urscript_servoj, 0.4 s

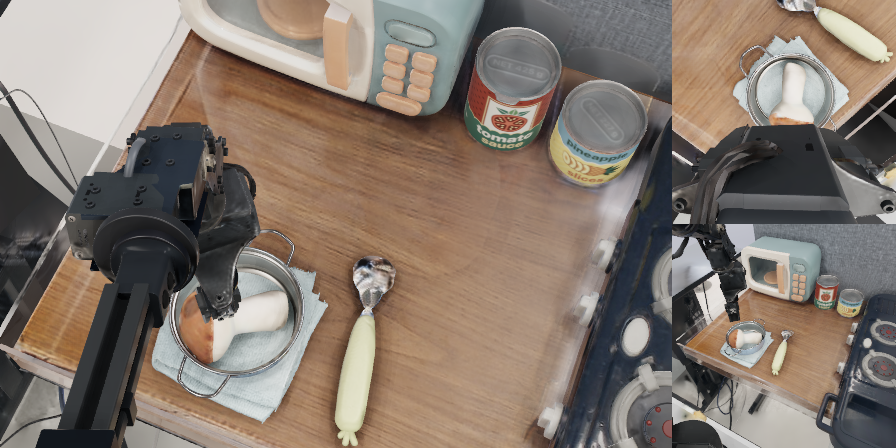R joints 24 5 23 3 63 66, 263 125 116, -1 1 -100, -72 -70 0, 50. Camera 61 -58 770, 37 16 -91, 39 -92 0
servoj([0.4269, 0.0848, 0.4077, 0.0504, 1.0934, 1.1570])
rq_move(4)

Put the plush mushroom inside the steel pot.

halt
